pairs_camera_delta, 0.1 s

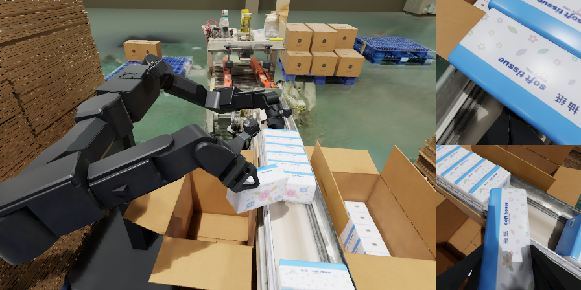R 69 74 567, 64 44 63, 46 44 -77, 55. L 260 -30 1031, 28 96 -2, -89 25 -37, 0. Camera 933, 0 -83 -56

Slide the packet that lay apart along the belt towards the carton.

R: position x=-45 y=-30 z=+27 rotation rx=-1.8 ry=-12.6 rz=-4.6 grip=-40 | L: position x=-8 y=+21 z=-40 rotation rx=-0.3 ry=+2.7 rz=+1.5
